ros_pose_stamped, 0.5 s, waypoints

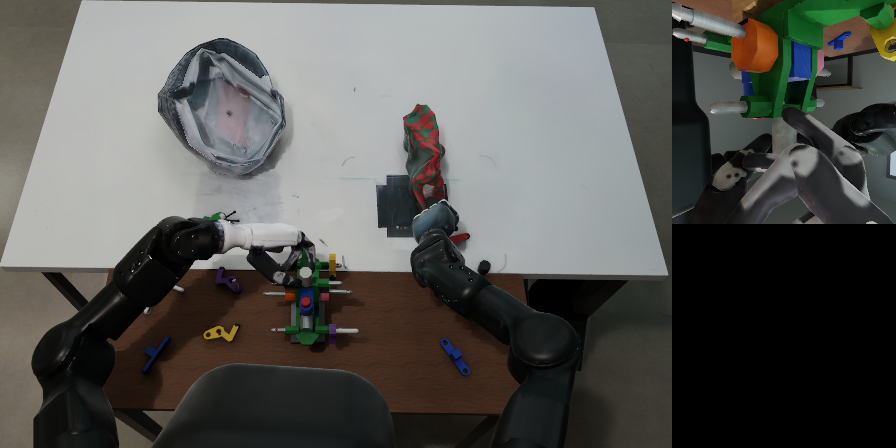R 601 -223 29, 0 1 -100, 92 39 0, 38, tips -75 85 153, -81 141 162, -83 101 130, -110 121 131, -96 103 84. L 445 26 170, -63 -73 -27, 75 -66 1, 20, tips 65 99 154, 69 143 159, 74 111 130, 101 133 132, 88 112 84. Camera 28 -40 1102, 49 2 -87, 5 -100 1
right_pose: {position: {x: 0.6005, y: -0.2226, z: 0.0285}, orientation: {x: -0.552, y: -0.834, z: -0.003, w: 0.002}}
right_gripper: {position: 0.0376}
right_thumb: {thumb_x: -0.0747, thumb_y: 0.0848, thumb_z: 0.1525}
right_index: {index_x: -0.0809, index_y: 0.1408, index_z: 0.1616}
right_middle: {middle_x: -0.0828, middle_y: 0.1015, middle_z: 0.1296}
right_ring: {ring_x: -0.1103, ring_y: 0.1209, ring_z: 0.1308}
right_little: {little_x: -0.0965, little_y: 0.1033, little_z: 0.0844}
left_pose: {position: {x: 0.4455, y: 0.0264, z: 0.1705}, orientation: {x: 0.728, y: 0.325, z: -0.547, w: 0.254}}
left_gripper: {position: 0.0201}
left_thumb: {thumb_x: 0.0649, thumb_y: 0.0994, thumb_z: 0.1538}
left_index: {index_x: 0.0689, index_y: 0.1426, index_z: 0.1587}
left_middle: {middle_x: 0.0738, middle_y: 0.1109, middle_z: 0.1301}
left_ring: {ring_x: 0.1012, ring_y: 0.1327, ring_z: 0.1322}
left_little: {little_x: 0.0884, little_y: 0.1117, little_z: 0.0836}

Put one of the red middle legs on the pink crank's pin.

right_pose: {position: {x: 0.5983, y: -0.2224, z: 0.0173}, orientation: {x: -0.551, y: -0.835, z: -0.002, w: 0.005}}
right_gripper: {position: 0.0344}
right_thumb: {thumb_x: -0.0748, thumb_y: 0.0843, thumb_z: 0.1526}
right_index: {index_x: -0.0810, index_y: 0.1413, index_z: 0.1617}
right_ring: {ring_x: -0.1103, ring_y: 0.1208, ring_z: 0.1308}
left_pose: {position: {x: 0.4449, y: 0.0272, z: 0.1683}, orientation: {x: 0.727, y: 0.330, z: -0.549, w: 0.248}}
left_gripper: {position: 0.0000}
left_thumb: {thumb_x: 0.0651, thumb_y: 0.0991, thumb_z: 0.1538}
left_index: {index_x: 0.0688, index_y: 0.1421, index_z: 0.1586}
left_middle: {middle_x: 0.0737, middle_y: 0.1109, middle_z: 0.1300}
